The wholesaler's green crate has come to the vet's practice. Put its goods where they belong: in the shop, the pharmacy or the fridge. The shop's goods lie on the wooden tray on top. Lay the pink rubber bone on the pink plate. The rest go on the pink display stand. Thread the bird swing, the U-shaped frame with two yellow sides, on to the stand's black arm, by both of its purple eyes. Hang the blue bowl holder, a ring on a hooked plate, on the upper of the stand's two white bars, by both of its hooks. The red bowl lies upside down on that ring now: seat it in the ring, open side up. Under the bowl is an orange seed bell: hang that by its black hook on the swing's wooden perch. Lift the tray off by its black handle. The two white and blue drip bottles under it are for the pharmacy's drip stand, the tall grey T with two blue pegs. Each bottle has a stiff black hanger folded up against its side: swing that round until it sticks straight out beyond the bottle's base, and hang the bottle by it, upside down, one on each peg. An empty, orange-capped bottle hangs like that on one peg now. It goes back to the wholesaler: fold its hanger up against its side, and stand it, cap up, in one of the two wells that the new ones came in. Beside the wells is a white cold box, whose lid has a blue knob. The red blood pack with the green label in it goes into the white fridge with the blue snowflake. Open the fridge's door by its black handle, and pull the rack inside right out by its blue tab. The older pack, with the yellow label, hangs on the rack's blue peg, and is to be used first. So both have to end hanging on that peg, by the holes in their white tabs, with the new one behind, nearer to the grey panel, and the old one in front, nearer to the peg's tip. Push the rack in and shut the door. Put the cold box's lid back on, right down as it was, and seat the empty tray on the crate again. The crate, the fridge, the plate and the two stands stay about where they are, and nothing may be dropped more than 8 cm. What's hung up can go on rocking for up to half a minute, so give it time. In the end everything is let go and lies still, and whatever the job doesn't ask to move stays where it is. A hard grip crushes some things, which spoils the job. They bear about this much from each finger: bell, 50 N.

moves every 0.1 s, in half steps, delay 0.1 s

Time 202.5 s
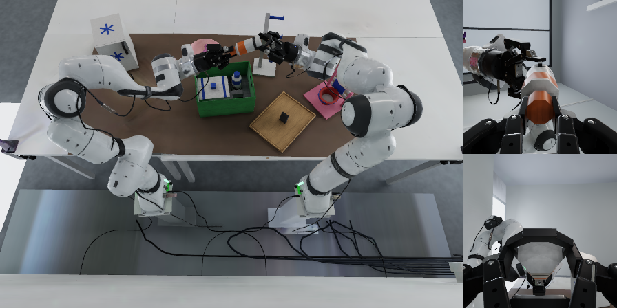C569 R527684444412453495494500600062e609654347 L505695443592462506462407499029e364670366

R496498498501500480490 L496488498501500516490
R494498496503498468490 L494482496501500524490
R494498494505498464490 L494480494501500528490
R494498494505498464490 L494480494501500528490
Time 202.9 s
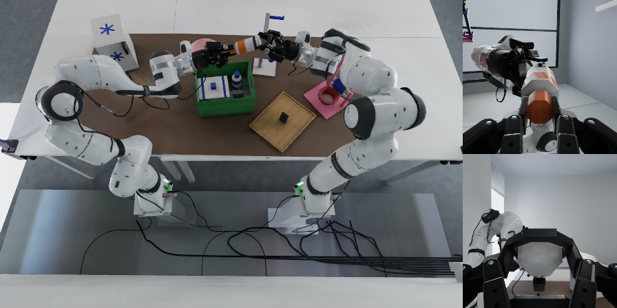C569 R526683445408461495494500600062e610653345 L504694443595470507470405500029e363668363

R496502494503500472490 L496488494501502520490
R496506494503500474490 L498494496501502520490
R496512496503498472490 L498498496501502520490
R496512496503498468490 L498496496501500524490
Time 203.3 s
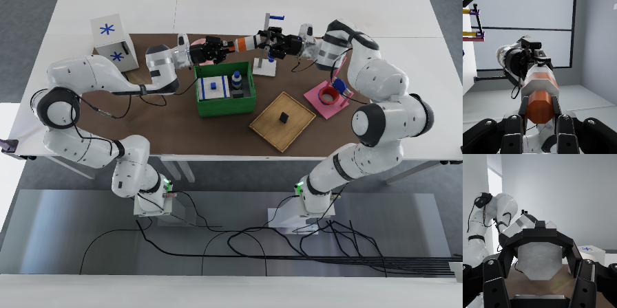C569 R526682444403475495495500600062e614653339 L503690443598480506480402500029e364666357

R496508496503498476490 L500498496501500518490
R498508496503498484490 L500500496500500510490
R500512496502498492490 L502508496
R500516498502498494490 L502514498
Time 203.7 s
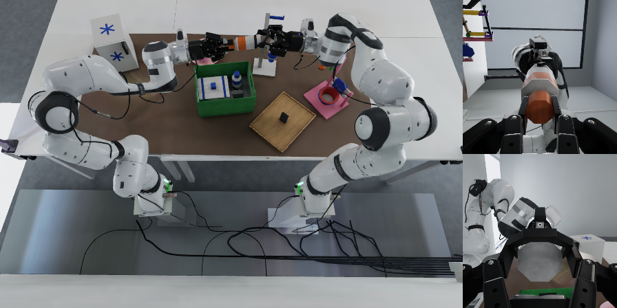C569 R525681444401484495494500600062e615653337 L503688443599487506487401501029e364664353

R500516498502498494490 L500514498
R498516498 L500514498
R498514498 L500512498
R498510498 L498508498
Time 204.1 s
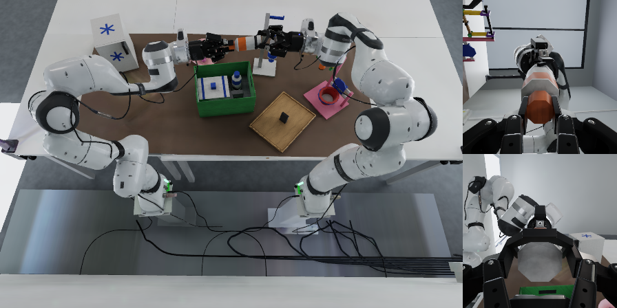C569 R526682444401487494494500600062e615653337 L504689443599489506489401500029e365664353

R496506498 L498506498
R496504498 L498504498
R496502498 L498502496
R496502498
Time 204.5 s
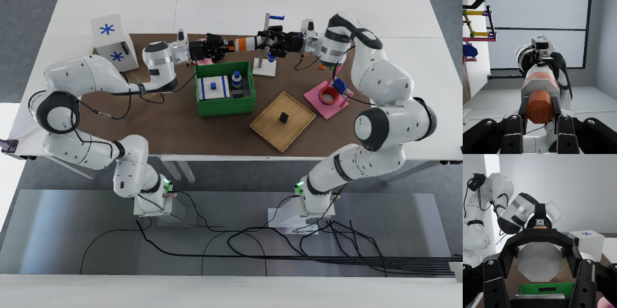C569 R526683444401487494494500600062e615653337 L503690443599489506489401500029e365664353

hold
hold
hold
hold
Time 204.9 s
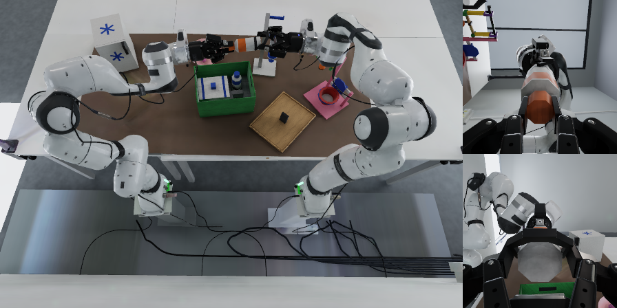C569 R525684444401488494494500600062e615653337 L503690443599490506489401501029e365664353

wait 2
R498498498502498492490 L500494498500502506490
R498498498501498484490 L500488498500502514490
R494498498501500468490 L500478500499500526490
R492494502500502456490 L500470506497498536490
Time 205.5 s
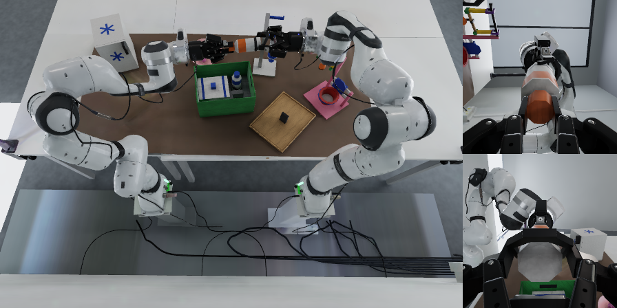C569 R525684444401492492492498600062e615653337 L503690441600493505493400501029e365663351

R494490504500506448490 L504460512497496540490
R496486504500508446490 L508456514499496542490
R500488506500508446490 L515458515501496542490
R500492508500510448490 L517462519501496542490
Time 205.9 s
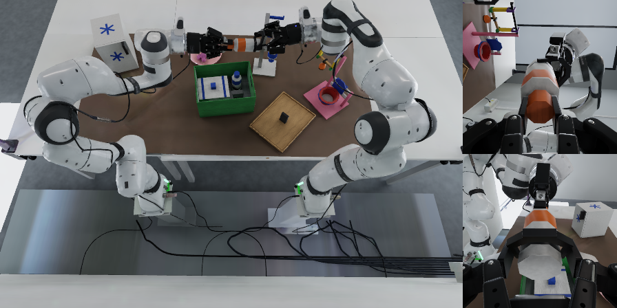C569 R523684443402519490489498599062e614653334 L502685440599514504514401503029e368661344

R500496510500510448490 L517464521501498542490
R498496510500510448490 L517464521502498544490
R496496510500510448490 L519464523502500544490
R496494510500510448490 L519462523504500544490
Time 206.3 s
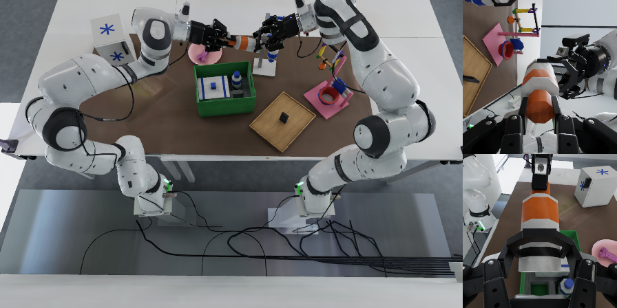C569 R522685442412547491489499599062e613652333 L504681440593536504536407505029e376657340

R496496514500510450490 L519464525504500544490
R495496516500508452490 L519468527505500542490
R497496518497508466490 L515474529505500532490
R499496518497508472490 L515478529505500526490
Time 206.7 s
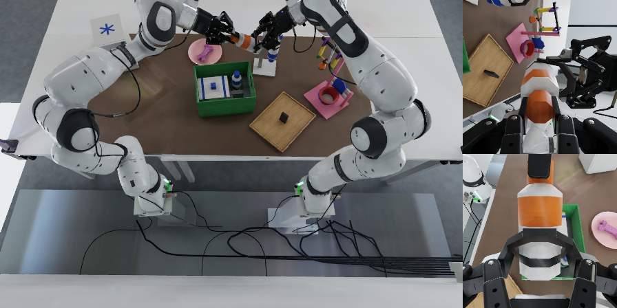C569 R521685442429570494490498599062e610652334 L506677439584555503555417506029e384654339

R499496516497508476490 L515480525505500524490
R498496512497508474490 L515478521505500526490
R496492510497508478490 L513478520507502522490
R496490510499508476490 L513476520507502522490
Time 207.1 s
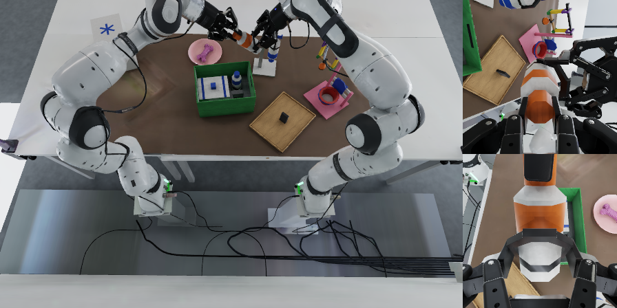C569 R521686443440580494490500599062e607652337 L508675440576565502565424507029e391653341

R494490510499508476490 L515476519505502522490
R494492510499506482490 L513480520505500518490
R492492510498506492490 L511484520506500512490
R492492510498506498490 L511486520506500506490
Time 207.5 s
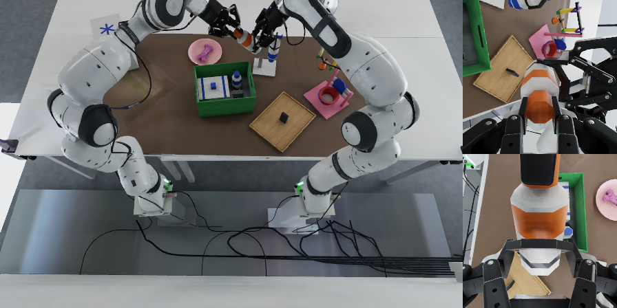C569 R521686443450587495490500599062e605653340 L509673441570572502571430506029e396653343

R492492506498508500490 L511488516506500504490
R490490504498508502490 L508488514
R490490502498508502490 L508486512
R490490502500506502490 L508488510
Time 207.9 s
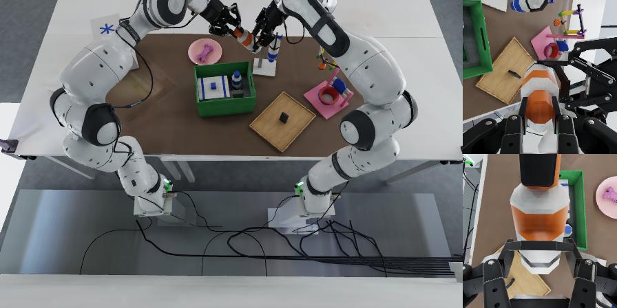C569 R522686444451587495491501600061e604653341 L509673442568573503573432506029e398653343

R490494502 L508492508
R490496500 L508496506
R490498500 L508498504
R490500500 L506500502
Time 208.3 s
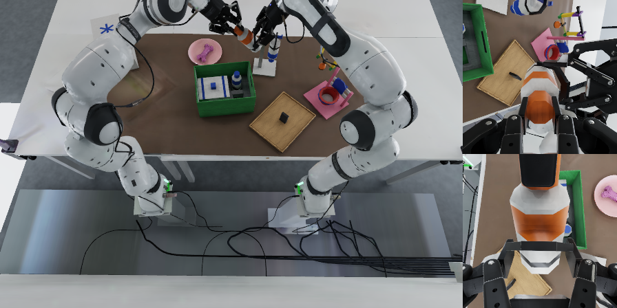C569 R522685444451587495493501600061e604653341 L509672443568574504573432505029e399653344

R490500498 L506500502
R488500498 L506500502
R488500498500500502525 L506500502
R488500498500500502525 L506500502
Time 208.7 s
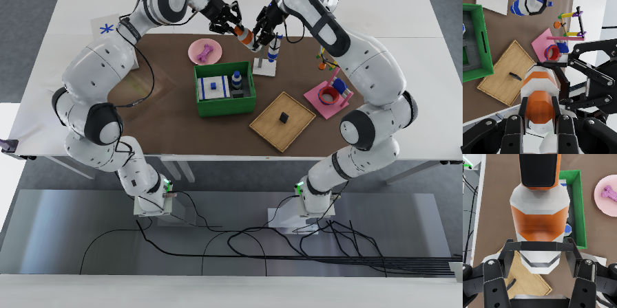C569 R522685444451587495493502600061e604653341 L509672443568574504573432505029e399653344

R490500498500500502525 L506500502
R490498500502498502519 L506500500
R500498506502500502507
R506496510
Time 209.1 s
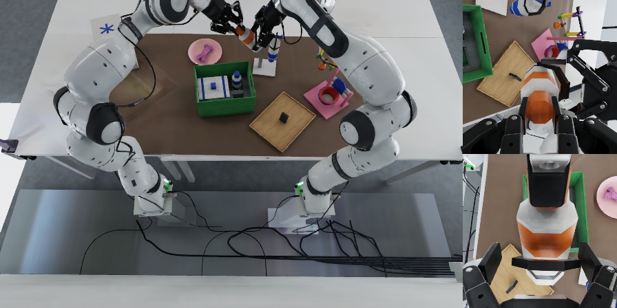C569 R520685443451587495493502600086e604653341 L510672443567574504574433504029e400653344

R506498510 L494496498
R506498508 L494498496
R506498506 L494498496
R502500502 L496498494
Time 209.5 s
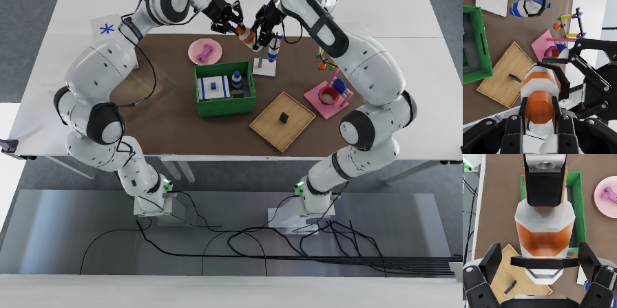C569 R520685444451587496494501600086e604653341 L510672444567574504574433504029e400653344

L496498494
L498498492
R512474500 L498498492
R528448501 L498498492
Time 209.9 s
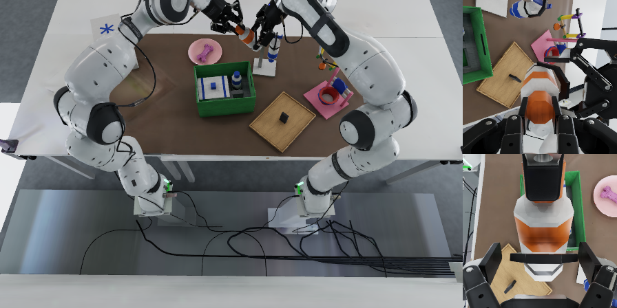C569 R521685444451587496494501600086e604653341 L510672444568574504573432505029e400653344

R534440501 L498500494
R548438500 L498502494
R556442500 L498504494
R568458502498498498500 L500534494500500512490
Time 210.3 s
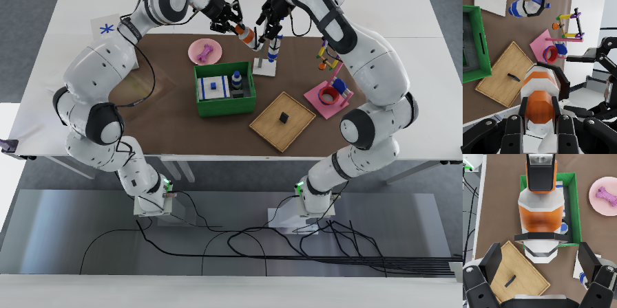C569 R526676445450587497494500600086e605653341 L510672443568573504573432505029e399653344

R578470503498498496500 L502562492501498526490
R586484503 L502588492503496538490
R590492503498500494500 L502600494504494546490
R592496499500500494500 L502604498504492550490
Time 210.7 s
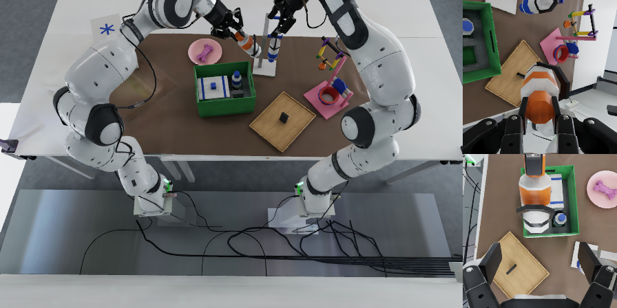C569 R537672446451587497494500600086e606653341 L510679441561579504579439505029e400653344

R594496495500500492500 L500606506506492552490
R596496493500500492500 L496606512506492554490
R600496490502500490500 L495606514506492554490
R604496488502500490500 L495606516506492552490
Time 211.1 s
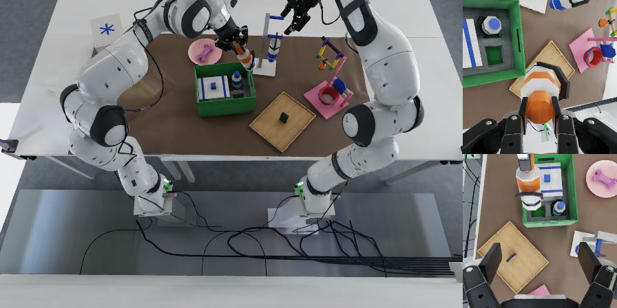C569 R549671448452588497494500600086e608653341 L511694438542590506590457505029e404653344

R604496488502500490500 L493604518506490552490
R576498485500500492500 L493602520504490548490
R547500484500500492500 L493602522504492546490
R525502485500500494500 L493600526501492538490
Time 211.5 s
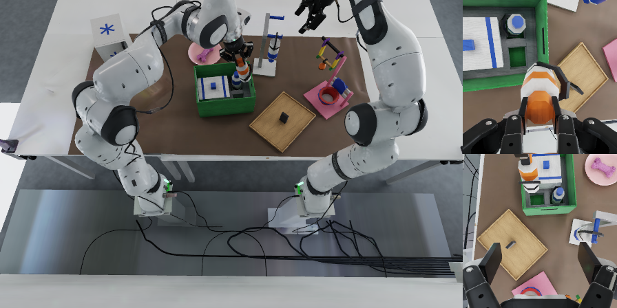C569 R561670448454589498494500600086e609653341 L511710437522597508597477507029e412654346

R515504485500498494500 L493600530501494534490
R515504485500498494500 L493600532499494528490
R515504485500498494500 L493602532497494524490
R513502486 L493596532497496520490
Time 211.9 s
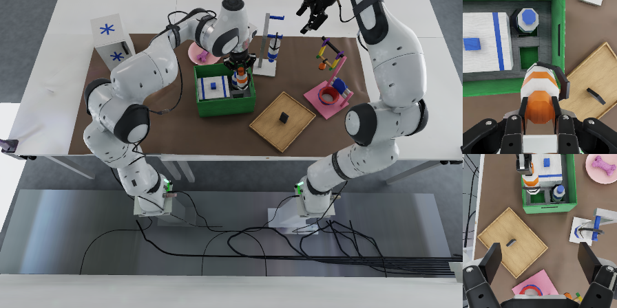C569 R563670448455589497494500600086e609653340 L512726437509599505599490508029e419656349

R510500488 L495586532499496516490
R504500492 L497574532498496514490
R502502496 L499552528500498510490
R500504498 L499542526500498508490
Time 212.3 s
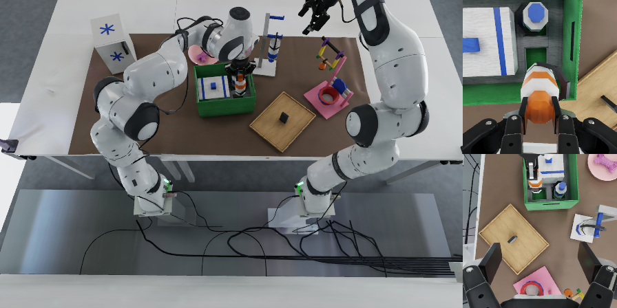C569 R564670446456590497493500600086e610653340 L512736438504600503599496509029e424658352

R500506500 L501538524500498506490
R500506500 L501538522500498506490
L501538522500498506490
L501538522
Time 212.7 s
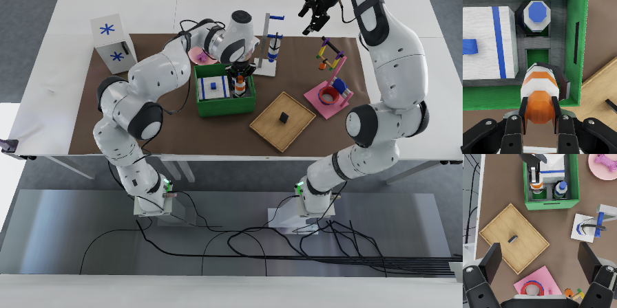C569 R564670446456590497493500600086e610653339 L512740439502600503599497510029e425658353

L501536522
L501536522498498506490
L501534522
L503528520
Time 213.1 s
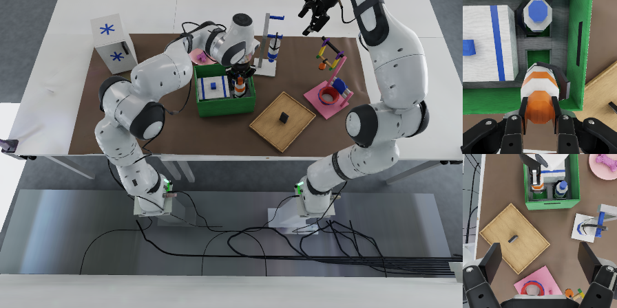C569 R564671446456590497493500600086e610653339 L512743439501600502599499510029e426659353

L503524520
L503518520
L503514520
L503514520
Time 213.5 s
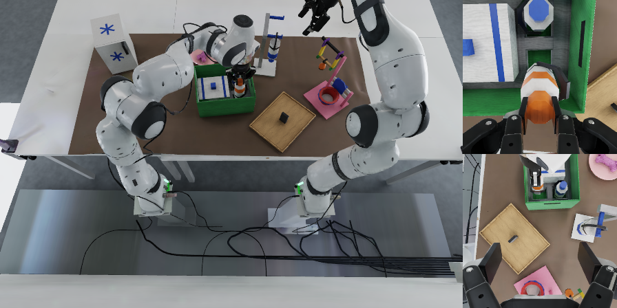C569 R564670446456590497493500600086e610653339 L512744439501600502599499510029e427659354

L503514520
L503512520
L505508518
L506502512
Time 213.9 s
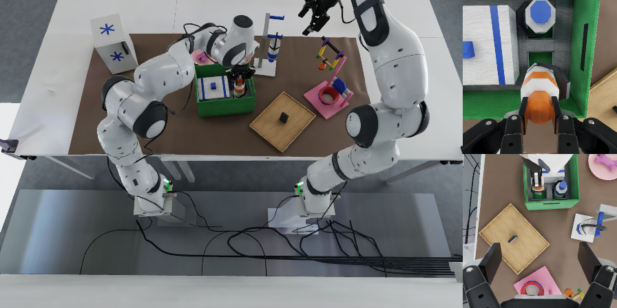C569 R564670446456590497493500600086e610653339 L511746441500600501599500511029e428660355

L506498506
L502496500
L498496498
L496496496
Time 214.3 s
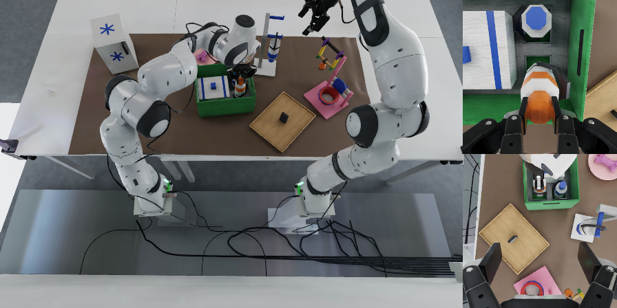C569 R564670446456590497493500600086e610653339 L513746442500600502599500511029e430661356

L494498496
L494498494
L494498494
L494498496
L496498496
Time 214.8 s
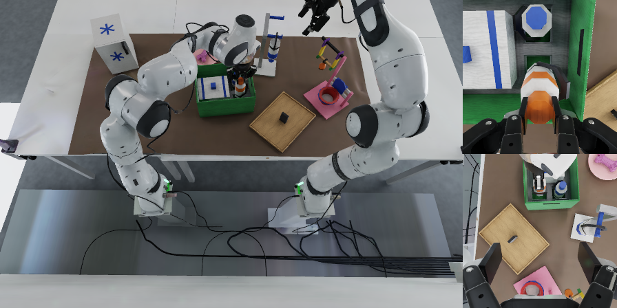C569 R564670446456590497493500600086e610653339 L512746442499600502599500511029e430661356

L496498498
L498496498
L498496498
L498496498
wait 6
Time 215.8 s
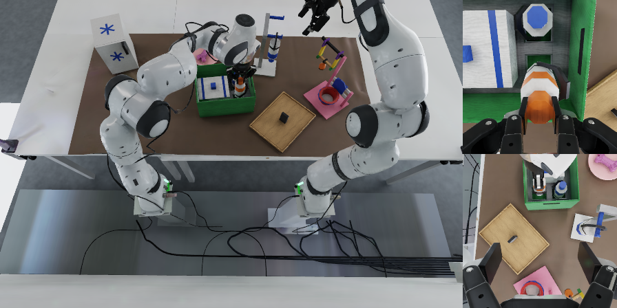C569 R564670446456590497493500600086e610653339 L512746442499600502599500511029e429661356

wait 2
L498522498
L498540498
L498558500
L502570504
L506556506
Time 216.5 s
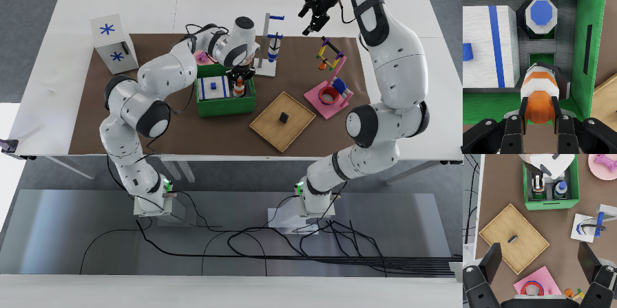C569 R564670446456590497493500600086e610653339 L511749441498600501599502511029e429661356

L508556508
L512550510
L512550510
L514540509
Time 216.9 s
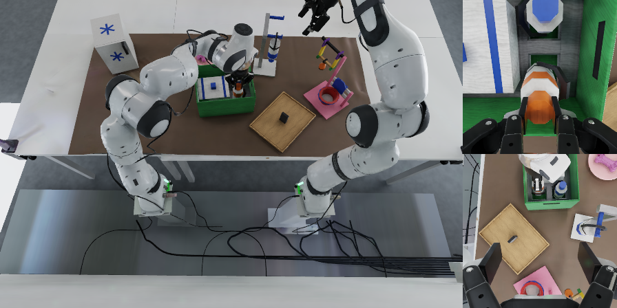C569 R564670446456590497493500600086e610653339 L510756441498600501599502511029e430661356

L514538509
L514536509
L514540509
L512546510
L512552510
L512558510
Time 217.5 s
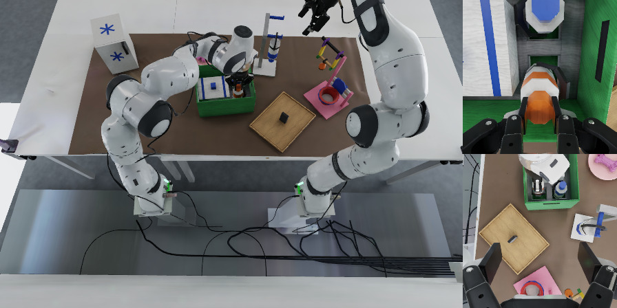C569 R564670446456590497493500600086e610653339 L510758441498600501599502511029e430661356

L512558508
L512558506
L510558506
L510558506
